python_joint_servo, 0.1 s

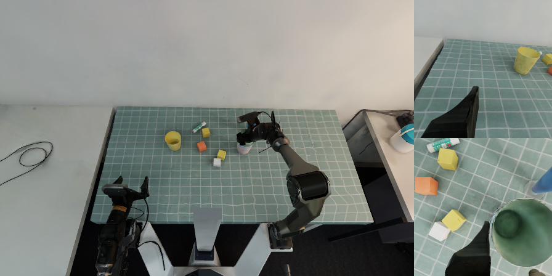R joints 13 94 -66 9 39 -17, 388 -186 135, 40 17 -90, 40 -92 1, 75. L joints -1 -1 0 -7 22 -1, 174 280 152, 94 -9 -32, -6 -99 11, 100. Camera -143 -9 1022, 51 0 -86, 1 -100 0
right.servo_j([0.228, 1.639, -1.153, 0.149, 0.680, -0.294])
right.gripper.move(0.075)
left.servo_j([-0.025, -0.017, -0.006, -0.118, 0.386, -0.011])
left.gripper.move(0.100)

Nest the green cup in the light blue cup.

right.servo_j([0.239, 1.663, -1.137, 0.126, 0.658, -0.269])
right.gripper.move(0.066)
